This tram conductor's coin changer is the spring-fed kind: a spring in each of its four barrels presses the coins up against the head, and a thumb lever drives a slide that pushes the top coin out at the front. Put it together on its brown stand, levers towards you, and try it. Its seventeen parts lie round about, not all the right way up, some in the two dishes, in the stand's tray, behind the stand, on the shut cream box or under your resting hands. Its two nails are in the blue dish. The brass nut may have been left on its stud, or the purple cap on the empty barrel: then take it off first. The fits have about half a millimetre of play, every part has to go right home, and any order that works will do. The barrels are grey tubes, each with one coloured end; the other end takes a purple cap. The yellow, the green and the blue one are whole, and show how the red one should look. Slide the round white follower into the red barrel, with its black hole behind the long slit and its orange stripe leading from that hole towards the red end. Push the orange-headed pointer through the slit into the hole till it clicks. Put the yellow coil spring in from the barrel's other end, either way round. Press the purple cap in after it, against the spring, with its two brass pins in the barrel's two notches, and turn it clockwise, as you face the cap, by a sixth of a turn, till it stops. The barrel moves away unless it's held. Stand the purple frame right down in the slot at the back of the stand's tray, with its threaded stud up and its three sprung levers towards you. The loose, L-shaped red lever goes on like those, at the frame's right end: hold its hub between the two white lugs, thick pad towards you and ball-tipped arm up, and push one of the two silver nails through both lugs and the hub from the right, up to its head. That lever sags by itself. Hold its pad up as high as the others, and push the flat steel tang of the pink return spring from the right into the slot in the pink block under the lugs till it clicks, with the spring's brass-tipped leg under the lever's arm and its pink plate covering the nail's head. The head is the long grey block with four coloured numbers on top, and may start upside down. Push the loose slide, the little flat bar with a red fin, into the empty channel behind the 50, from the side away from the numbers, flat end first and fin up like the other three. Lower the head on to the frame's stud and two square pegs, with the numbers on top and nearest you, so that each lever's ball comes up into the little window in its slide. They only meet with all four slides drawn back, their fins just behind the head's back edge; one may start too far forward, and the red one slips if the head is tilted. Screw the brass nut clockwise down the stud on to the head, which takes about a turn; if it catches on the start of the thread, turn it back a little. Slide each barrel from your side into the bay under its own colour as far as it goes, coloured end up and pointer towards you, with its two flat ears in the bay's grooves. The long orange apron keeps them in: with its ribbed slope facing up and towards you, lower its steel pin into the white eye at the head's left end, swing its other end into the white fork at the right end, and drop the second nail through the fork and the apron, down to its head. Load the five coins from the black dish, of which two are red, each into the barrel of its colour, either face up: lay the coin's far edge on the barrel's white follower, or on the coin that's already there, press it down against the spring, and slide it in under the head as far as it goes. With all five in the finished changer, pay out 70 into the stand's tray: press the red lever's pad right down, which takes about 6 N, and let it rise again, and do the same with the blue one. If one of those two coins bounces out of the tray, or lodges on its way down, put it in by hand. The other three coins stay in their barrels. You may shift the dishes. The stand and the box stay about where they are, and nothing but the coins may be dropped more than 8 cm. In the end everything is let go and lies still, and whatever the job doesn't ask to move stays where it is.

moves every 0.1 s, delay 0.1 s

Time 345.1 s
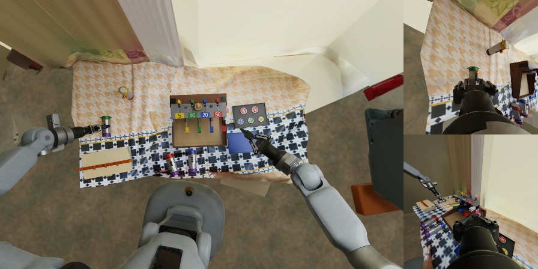C584 R536725281430534562566500575000e613644167 L385768287546583531586450508038e337641200

L500500501500500500463
L500501501500500500463
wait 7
L499488500
L499476500
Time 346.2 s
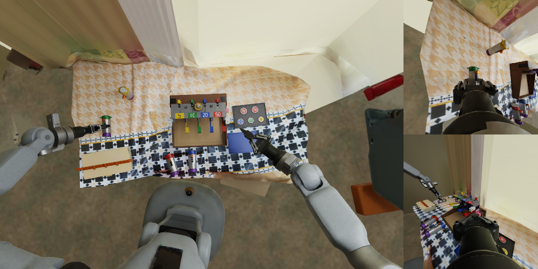C584 R536725281430534562566500575000e613644167 L385768286545584530586450509038e336641199

L510465503
L523462505
L543467503
L555473501
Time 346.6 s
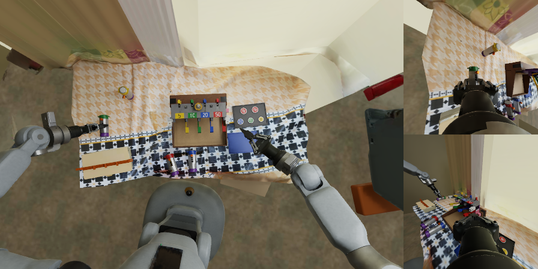C584 R536725281430534562566500575000e613644167 L390756287544584530587451510038e334641193

L565477493
L568478487
L569481480501503498490
L568483477501503498490
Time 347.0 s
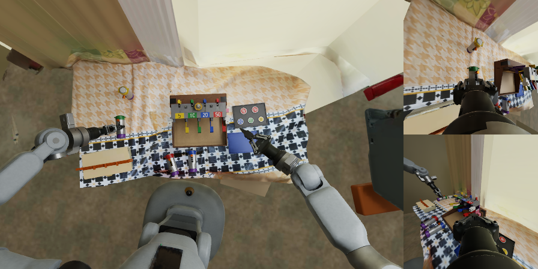C584 R536725281430534562566500575000e613644167 L415750282545584531586450509038e335641196

L565485474
L565486472
L565487471e509509523
L565488470e512513528
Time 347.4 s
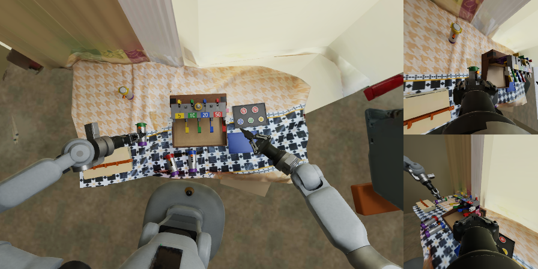C584 R536725281430534562566500575000e613644167 L440746273545584531587451509038e339641205

L565487470
L564486471
L563487471
L563487471
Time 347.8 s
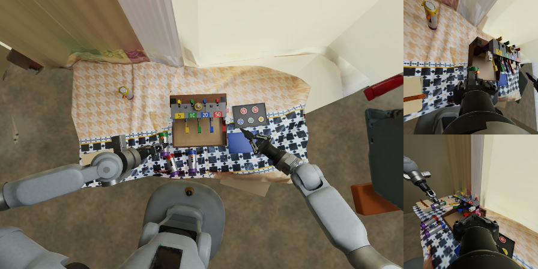C584 R536725281430534562566500575000e613644167 L465742262545584531586450509038e348646220

L562487471e540527543
L561488472e545533540
L562493473
L563497476
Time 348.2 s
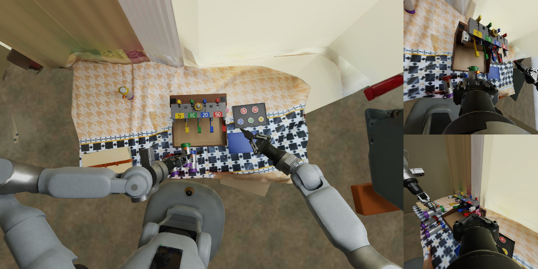C584 R536725281430534562566500575000e613644167 L490739251546584530586450508038e366656237

L552515485e555536525
L544529494e545541511
L528543502500500501490
L520545509
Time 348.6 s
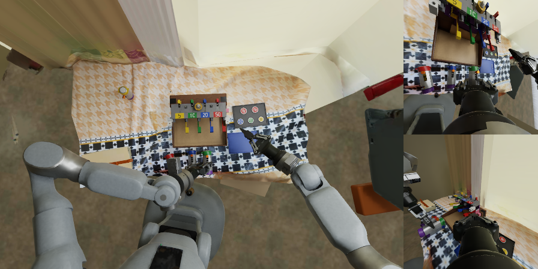C584 R536725281430534562566500575000e613644167 L509749246547583530586449506038e384669246

L511542511e510528492
L509535508e507526491
L506523506
L504515505
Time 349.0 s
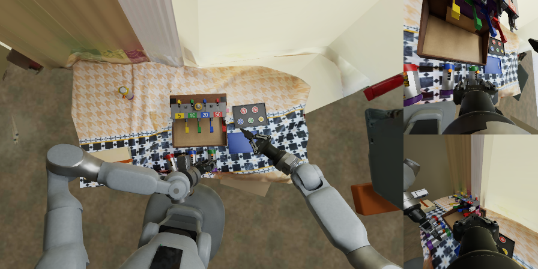C584 R536725281430534562566500575000e613644167 L512765249546584530587450507038e390678244

L502509503
L502506501
L502500502
hold
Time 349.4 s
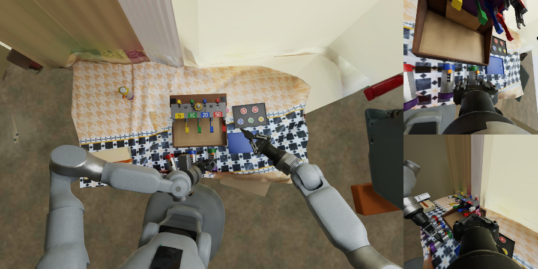C584 R536725281430534562566500575000e613644167 L513768249546584530586450507038e390680244

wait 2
L501499501500500499516
L501499501500500499516
L500500501500500500514
L500499501500500500505
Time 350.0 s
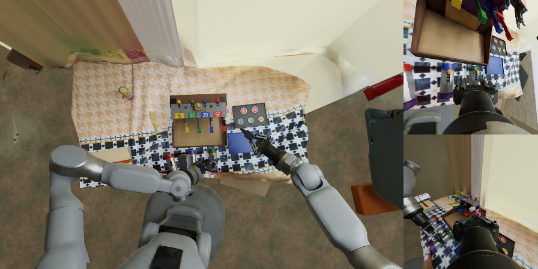C584 R536725281430534562566500575000e613644167 L513768249546583530586450506052e390680244

hold
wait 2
R496508492491502499540
R491516484483505499540
R484521475477506499540 L494490498
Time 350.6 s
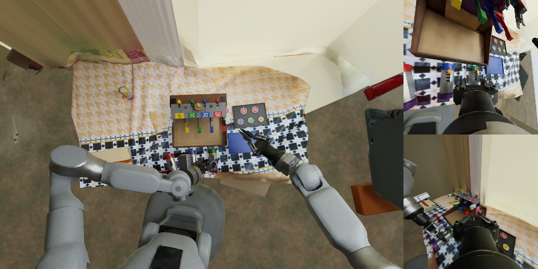C584 R535729278433543560569509571026e614643167 L513768249547583530586450506053e389679244

R480528469471507498527 L488480494
R478528468470507498515 L480472500505503500478
R476527468471507498507e498504512 L473471506511505501478
R477528467470507498500e497507519 L459471515517508502484e458478488
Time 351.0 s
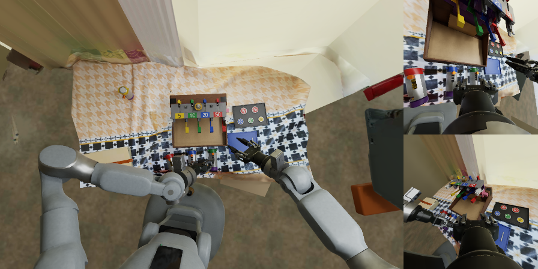C584 R528742265442569543578534552053e613642170 L504758251546581536587450500035e380673241

R477528468470507498500 L453470519521512503495e447476478
R479528470471507497500 L448471523523512503500
R480528471472507498500 L450469522523512503500
R484525476476506498500 L448472523524512503500
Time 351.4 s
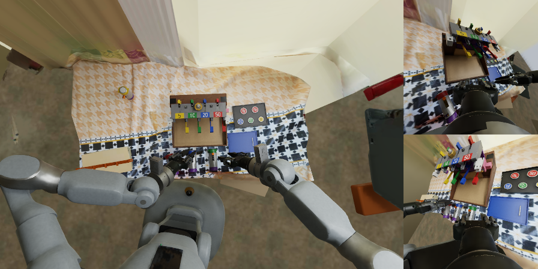C584 R519753250448584514584549523053e610643181 L483745262550568553586461469031e360662230

R488522480479505498500e485495539 L450471524526513503500e447473445
R493516486485503498500e486490532 L452479522525512504500e456479444
R499512492491501497500 L458482521525511503500
R501506497496501499500 L465488520521510503500
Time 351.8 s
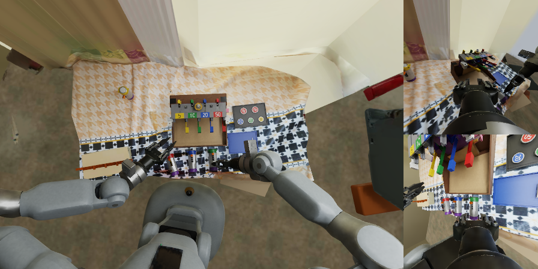C584 R515759244450587497586550507053e605642193 L465732272560545566578483440031e342651211

R501503499e494487511 L469493517517508503500
R502502500e493482512 L478495513513505502500
R503501501 L483499509508503502500
R503500501 L493500503504502501500
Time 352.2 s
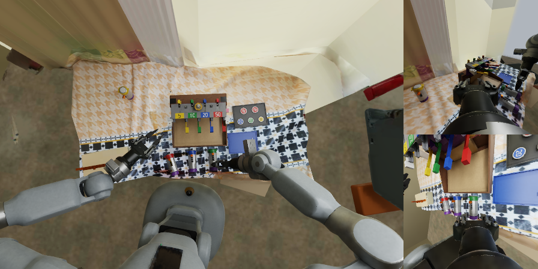C584 R515760244450587496586550507053e603639197 L456729278565534568572498431031e338647202

Re498495503 L496501502
Re498495503
L500502499
L500502499
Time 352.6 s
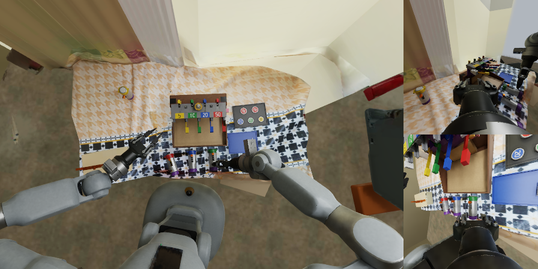C584 R516760244450587496586550507053e602637198 L455729278565533568572500431031e337647201

L500502499
L500502499
L500501499
hold
L500501499
L501501498
L500501499
L500501499
R496506500501500500491
R493510499501501500491
R492510497500500500494
R494508498e491493514
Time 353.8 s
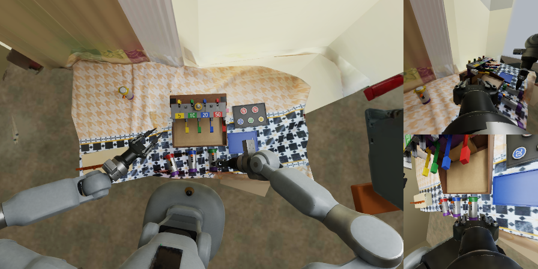C584 R514763244450587498586550506045e601638200 L455729278565533568572500431031e337647201

R496506499e490489514
R499505499
R499505499500501500500
R497506499
